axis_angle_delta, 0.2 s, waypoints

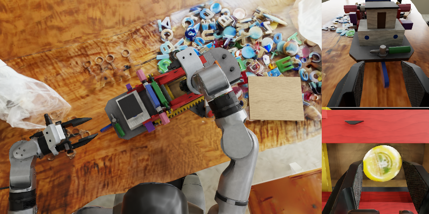R 370 -74 73, 26 15 -95, 50 -87 0, 44. L 226 187 106, 44 -87 -21, -89 -45 -2, 40. Camera 117 -2 846, 23 1 -97, 4 -100 0

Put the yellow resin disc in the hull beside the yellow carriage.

right position: 0.1 0.0 -0.2; rotation: 0.87 -0.49 0.02 0.3; gripper: 0.0
left position: 0.0 -0.1 0.0; rotation: 0.12 -0.13 0.98 0.4
